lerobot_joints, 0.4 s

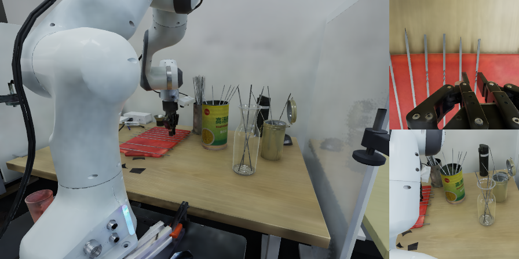R joints -6 40 27 -107 -27 138 -61, 590 203 56, -1 -5 -100, -99 -12 2, 20. Camera -218 -335 386, 85 43 -31, 45 -89 0
{"j1.pos": -5.9, "j2.pos": 39.6, "j3.pos": 26.9, "j4.pos": -106.9, "j5.pos": -27.5, "j6.pos": 137.8, "j7.pos": -61.0, "grip.pos": 23}

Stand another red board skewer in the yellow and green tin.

{"j1.pos": -6.5, "j2.pos": 43.0, "j3.pos": 27.4, "j4.pos": -104.4, "j5.pos": -27.2, "j6.pos": 140.2, "j7.pos": -62.6, "grip.pos": 22}
